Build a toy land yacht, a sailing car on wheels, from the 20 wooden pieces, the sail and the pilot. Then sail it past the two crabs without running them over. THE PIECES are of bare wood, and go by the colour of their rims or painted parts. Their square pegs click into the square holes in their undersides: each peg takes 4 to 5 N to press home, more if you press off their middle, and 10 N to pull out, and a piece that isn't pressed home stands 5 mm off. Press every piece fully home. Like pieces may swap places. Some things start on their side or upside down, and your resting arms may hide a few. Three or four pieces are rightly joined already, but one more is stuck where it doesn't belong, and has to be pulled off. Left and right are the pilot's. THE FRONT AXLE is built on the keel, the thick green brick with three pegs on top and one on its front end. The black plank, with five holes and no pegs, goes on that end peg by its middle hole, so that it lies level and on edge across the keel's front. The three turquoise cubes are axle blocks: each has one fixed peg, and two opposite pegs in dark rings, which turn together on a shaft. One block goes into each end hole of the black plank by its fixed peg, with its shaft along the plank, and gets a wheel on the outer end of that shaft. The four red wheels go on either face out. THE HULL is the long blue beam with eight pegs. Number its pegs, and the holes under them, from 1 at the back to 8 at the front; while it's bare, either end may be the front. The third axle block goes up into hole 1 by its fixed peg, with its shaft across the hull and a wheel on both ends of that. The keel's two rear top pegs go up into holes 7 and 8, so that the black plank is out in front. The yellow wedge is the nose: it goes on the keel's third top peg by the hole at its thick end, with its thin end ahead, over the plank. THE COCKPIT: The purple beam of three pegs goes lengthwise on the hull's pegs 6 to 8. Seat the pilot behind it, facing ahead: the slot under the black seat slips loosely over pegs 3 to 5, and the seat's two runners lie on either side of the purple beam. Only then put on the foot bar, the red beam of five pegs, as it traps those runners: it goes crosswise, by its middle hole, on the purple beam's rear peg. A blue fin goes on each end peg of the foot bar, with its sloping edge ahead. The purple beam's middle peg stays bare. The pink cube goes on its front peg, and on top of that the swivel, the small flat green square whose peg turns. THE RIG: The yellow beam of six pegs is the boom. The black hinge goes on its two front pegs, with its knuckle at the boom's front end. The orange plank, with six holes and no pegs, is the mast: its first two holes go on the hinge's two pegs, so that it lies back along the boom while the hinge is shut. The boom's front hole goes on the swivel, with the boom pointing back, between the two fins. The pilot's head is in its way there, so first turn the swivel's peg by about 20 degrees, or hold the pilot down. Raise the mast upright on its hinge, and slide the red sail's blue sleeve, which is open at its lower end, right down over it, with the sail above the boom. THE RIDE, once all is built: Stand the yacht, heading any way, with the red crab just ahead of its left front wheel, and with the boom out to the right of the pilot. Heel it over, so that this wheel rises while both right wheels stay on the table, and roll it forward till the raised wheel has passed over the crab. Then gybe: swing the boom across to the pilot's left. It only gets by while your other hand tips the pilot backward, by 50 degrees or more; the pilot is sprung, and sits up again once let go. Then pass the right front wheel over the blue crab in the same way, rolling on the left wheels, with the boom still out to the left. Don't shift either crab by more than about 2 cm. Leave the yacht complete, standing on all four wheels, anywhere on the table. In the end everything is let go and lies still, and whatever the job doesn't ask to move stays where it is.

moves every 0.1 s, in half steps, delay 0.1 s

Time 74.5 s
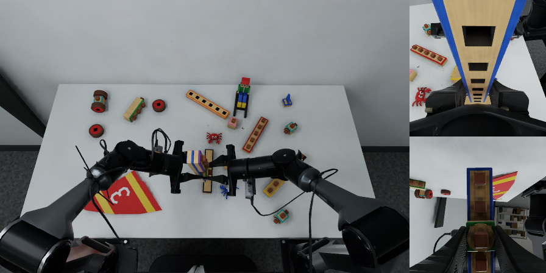C565 R504681307414550507496508400030 L496676304579562504499508400031

R530514513501506493490 L465532509502494514490
R534516517503508492490 L459538512501494517490
R535518519503510492490 L456542514502492519490
R535518519503510492490 L456540515504492518490
R538518520503510492490 L452544515503492521490
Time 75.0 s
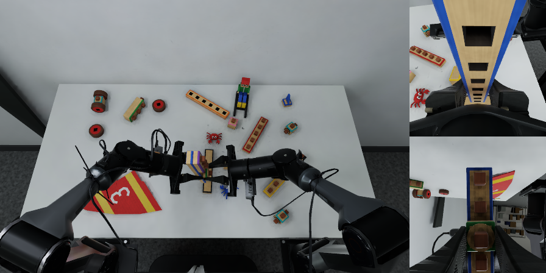C565 R504681307414550506497507400030 L496676303579561503498507400031

R540520521502510490490 L447550518503492521490
R543522522504512489490 L444552517504490523490
R544522524504512489490 L443554519505490524490
R542522525504512489490 L445550519504490523490
R542522525504512489490 L445550519504490523490
R542522525504512489490 L445550519504492523490
R542522525504512489490 L445550519504492523490
R542524525504512489490 L445550519504490523490
R542522525506512489490 L445550519504490523490
R542522525506512489490 L446550520504490523490
R542524525504512489490 L445550519504492523490
R529514515503508492490 L464534512502494514490
R519508507500504496490 L478520505502498508490
R519508507 L477522504502498508490
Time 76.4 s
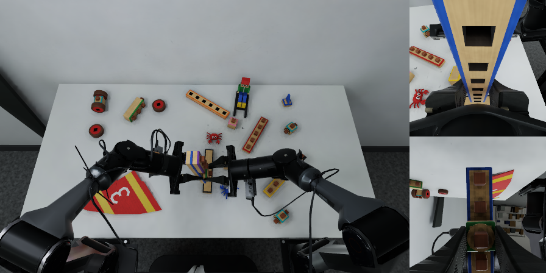C565 R504681306413550505498506400030 L496675303579561502498507400031

R527512512502506495490 L464534508502496514490
R536516516503508492490 L452542511502494519490
R542520520504510489490 L445550514501494522490
R546522523504512489490 L440554514502492523490
R547522525504512489490 L439556515503492525490
